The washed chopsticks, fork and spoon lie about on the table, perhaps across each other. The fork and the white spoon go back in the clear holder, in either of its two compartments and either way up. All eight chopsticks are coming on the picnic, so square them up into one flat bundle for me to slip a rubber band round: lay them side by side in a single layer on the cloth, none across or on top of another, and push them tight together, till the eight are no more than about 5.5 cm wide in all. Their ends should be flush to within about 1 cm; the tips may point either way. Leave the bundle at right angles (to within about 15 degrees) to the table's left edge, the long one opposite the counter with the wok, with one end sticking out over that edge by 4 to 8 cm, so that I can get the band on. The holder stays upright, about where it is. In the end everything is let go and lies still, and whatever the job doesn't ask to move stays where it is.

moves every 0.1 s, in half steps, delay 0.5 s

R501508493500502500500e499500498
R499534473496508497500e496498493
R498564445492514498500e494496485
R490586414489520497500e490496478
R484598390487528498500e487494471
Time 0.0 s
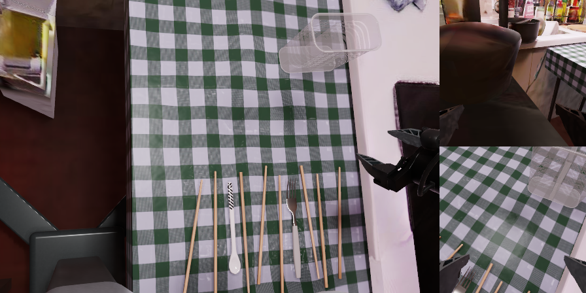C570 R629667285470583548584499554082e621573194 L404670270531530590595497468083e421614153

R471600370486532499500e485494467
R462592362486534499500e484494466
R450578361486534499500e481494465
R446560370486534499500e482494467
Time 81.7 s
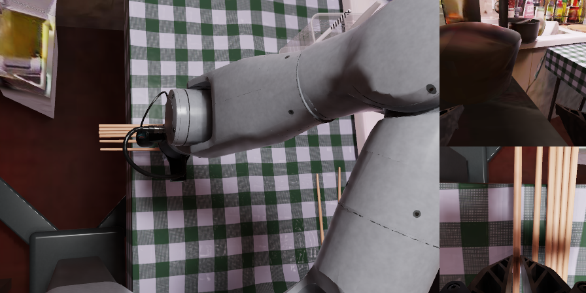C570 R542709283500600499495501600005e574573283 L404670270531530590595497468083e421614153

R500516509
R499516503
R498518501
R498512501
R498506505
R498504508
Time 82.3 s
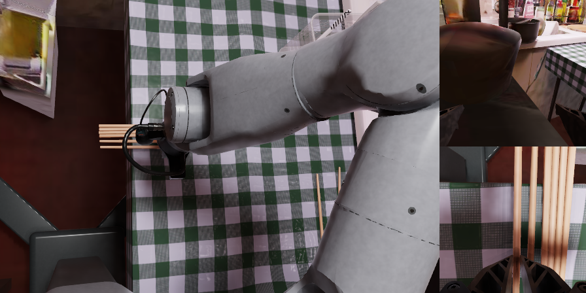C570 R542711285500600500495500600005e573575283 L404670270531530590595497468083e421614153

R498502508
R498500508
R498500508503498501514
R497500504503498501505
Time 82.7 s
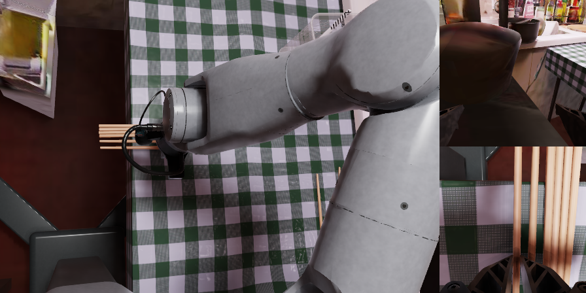C570 R542713285500600499495501600005e572577284 L404670270531530590595497468083e421614153

hold
hold
hold
hold
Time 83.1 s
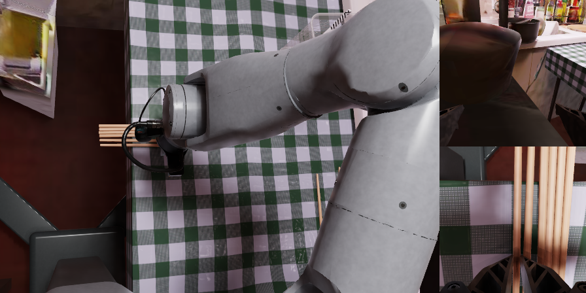C570 R542714287500600500494500600007e572577284 L404670270531530590595497468083e421614153

hold
R500488500
R500478500
R502470504500502500510
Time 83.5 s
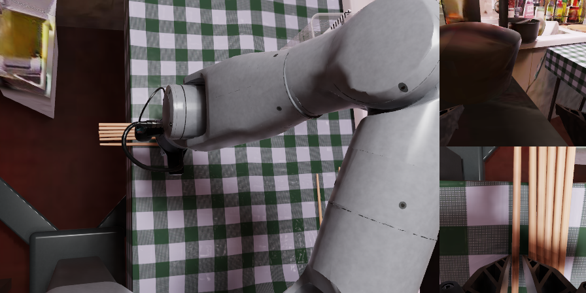C570 R542714287500600500494500600010e572577284 L404670270531530590595497468083e421614153

R502468504500502500510
R502474504500502500507
R502486504
R503496501
hold
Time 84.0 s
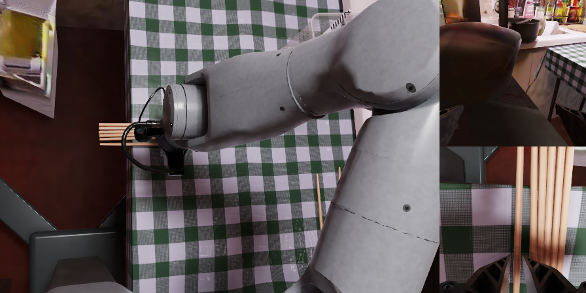C570 R541710286500600500494500600013e573574283 L404670270531530590595497468083e421614153

hold
hold
hold
hold
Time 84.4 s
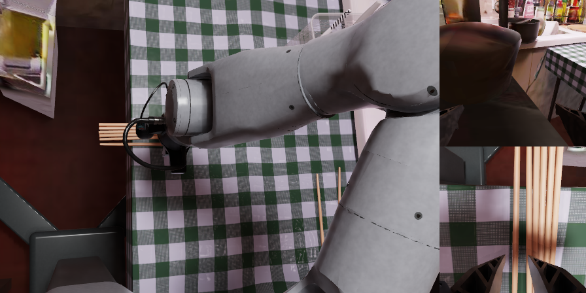C570 R541707287499600500494500600019e574571282 L404670270531530590595497468083e421614153

hold
R509500500499502498500e502498499
R533502498496512497500e510496497
R564506493494524497500e522492490
R595508490492536498500e535490486
R617506485491548496500e544488481
R634504478493558495500e552488474
R641502467494564497500e558488469
R646500455495568498500e562490464
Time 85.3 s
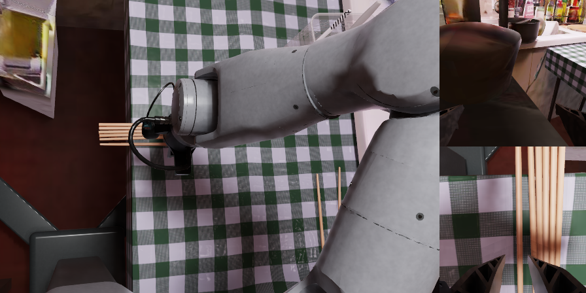C570 R548708286501600497503503600019e576571281 L404670270531530590595497468083e421614153

R647498448497572499500e564490459
R642498440501574497500e563494457
R636496432505572497500e561496453
R623494425505568497500e557498454
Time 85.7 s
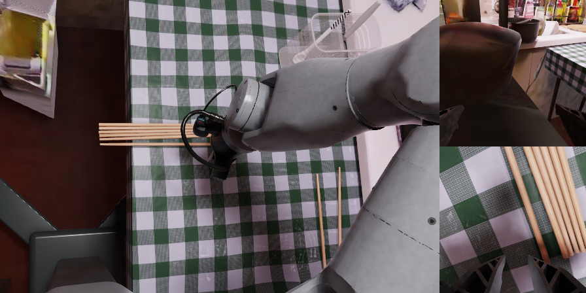C570 R573709280500600490541509591019e585568277 L404670270531530590595497468083e421614153

R614494421506564494500e552500454
R600494424508556494500e544502456
R584496428506548494500e538504461
R569496438506540494500e530506468
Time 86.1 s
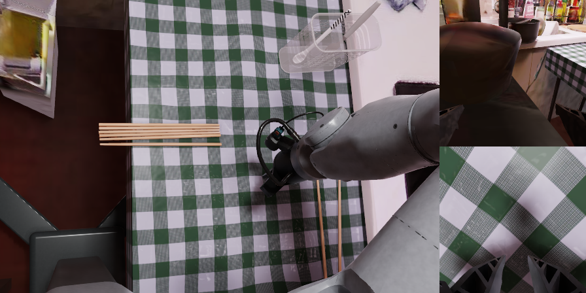C570 R601709268496600492581508558019e597567269 L404670270531530590595497468083e421614153

R549496451504528495500e523504474
R527498470503516496500e512502484
R511500492502506499500e505502493
hold
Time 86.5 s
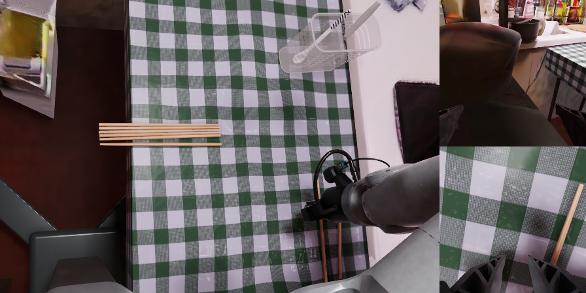C570 R622707252498600498598503520019e606567261 L404670270531530590595497468083e421614153

hold
hold
hold
R503510501
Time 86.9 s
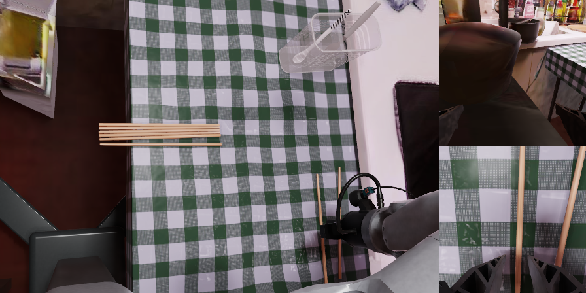C570 R628707245500600500600500506019e610568257 L404670270531530590595497468083e421614153

R502520499
R501524497
R502522495
R503512496
R501512497
R500514500
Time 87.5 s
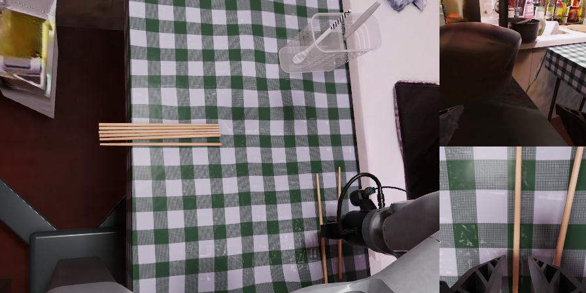C570 R629709246500600500600500507019e611569256 L404670270531530590595497468083e421614153

R499514498
R499510498
R500508500
R502506499500500500480
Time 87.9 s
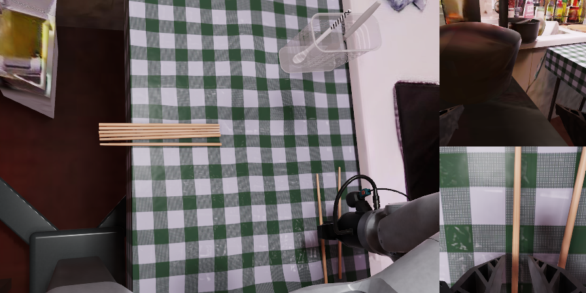C570 R629712245500600500600500507019e612572255 L404670270531530590595497468083e421614153

R502504499500500500480
R500502500500500500491
hold
hold
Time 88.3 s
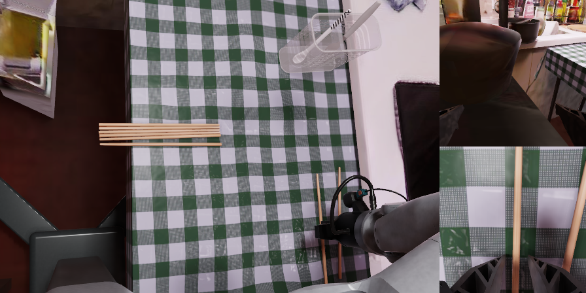C570 R629714245500600500600500506019e613574255 L404670270531530590595497468083e421614153

hold
R500488500
R500476500
R499470503
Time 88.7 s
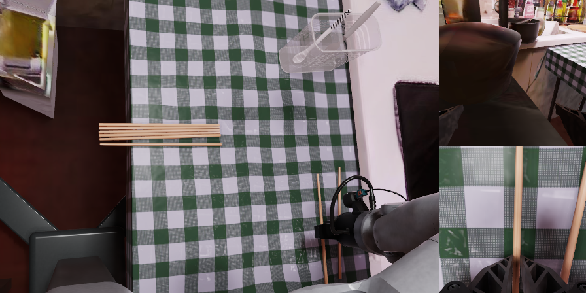C570 R629714245500600500600500506005e613573255 L404670270531530590595497468083e421614153

R500468504
R500480504
R500492504
hold
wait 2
